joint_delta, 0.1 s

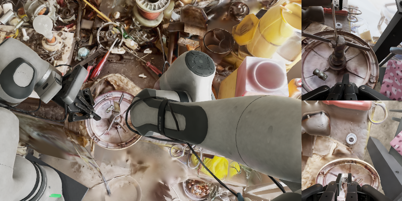R joints -1 18 46 -136 12 156 102, 343 114 110, -12 30 -95, -94 -34 2, 15. L joints -64 -42 109 -169 12 153 100, 272 265 57, 2 -71 -71, -96 -22 18, 0. Camera 46 -60 1013, 35 19 -92, 48 -88 0

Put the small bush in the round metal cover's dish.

R555595456593427454479485 L500500500500500500500501
